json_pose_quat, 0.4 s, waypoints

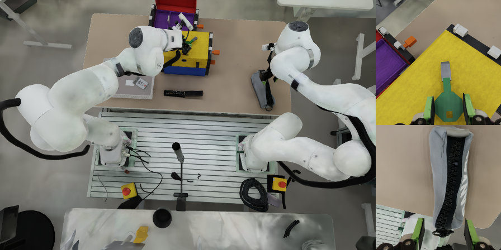R 297 -418 146, -17 -4 -98, 26 -97 -1, 50. L 435 4 233, 45 -50 -74, -74 -67 0, 35. Camera -173 -29 1164, 22 1 -98, 4 -100 0
{"right": {"position": [0.297, -0.418, 0.146], "rotation": [0.008, 0.988, 0.129, -0.087], "gripper": 0.050}, "left": {"position": [0.435, 0.004, 0.233], "rotation": [0.147, 0.854, -0.377, 0.326], "gripper": 0.035}}

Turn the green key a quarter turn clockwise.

{"right": {"position": [0.296, -0.418, 0.146], "rotation": [0.008, 0.988, 0.128, -0.088]}, "left": {"position": [0.370, 0.011, 0.252], "rotation": [0.103, 0.895, -0.262, 0.346], "gripper": 0.000}}
